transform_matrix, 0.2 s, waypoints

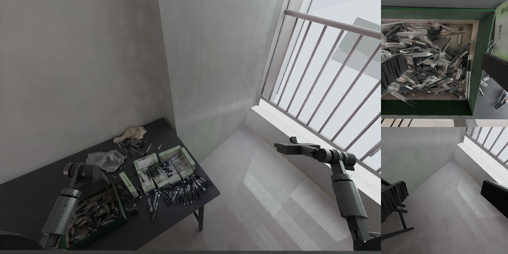R 702 -503 236, 73 2 -68, 1 -100 -2, 96. L 465 520 127, 8 5 -100, 55 -84 0, 96. Base. Camera 58 -1 1055, 70 3 -72, 1 -100 -3
right matrix: 0.685 0.012 0.729 0.702 -0.009 -1.000 0.024 -0.503 0.729 -0.023 -0.684 0.236; gripper: 0.096
left matrix: 0.834 0.546 0.077 0.465 0.544 -0.838 0.046 0.520 0.089 0.003 -0.996 0.127; gripper: 0.096
base: 0.000 0.000 0.000

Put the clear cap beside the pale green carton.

left matrix: 0.828 0.557 0.067 0.465 0.555 -0.830 0.046 0.521 0.081 0.000 -0.997 0.122; gripper: 0.081
